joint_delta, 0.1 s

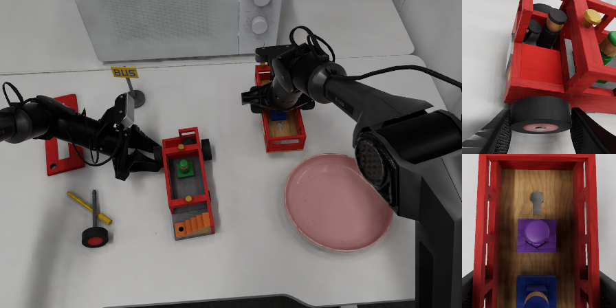R joints 15 127 -96 -13 40 24, 514 -192 62, 39 -2 -92, 0 -100 2, 76. L joints -9 141 -93 -62 63 111, 425 75 26, -4 -78 -63, -97 -11 20, 46. Camera 0 -54 693, 53 -4 -85, -7 -100 0

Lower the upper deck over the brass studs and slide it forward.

R554462509489522543494 L500500500500500500496
